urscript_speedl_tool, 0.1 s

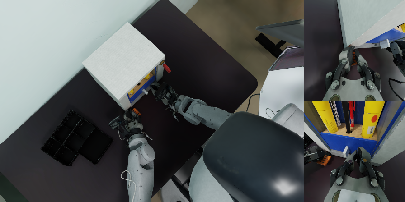R -4 1243 312, -83 20 52, 53 0 85, 0. L -102 1287 198, -24 46 85, 72 -51 47, 0. Camera 1334, 0 98 19, 100 0 0

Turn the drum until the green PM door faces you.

speedl(in_tool([-0.016, -0.093, 0.015, 0.02, -0.01, 0.01]), a=5) # right
rq_move(255) # right
speedl(in_tool([-0.003, -0.001, -0.002, 0.00, 0.00, 0.00]), a=5) # left
rq_move(255) # left
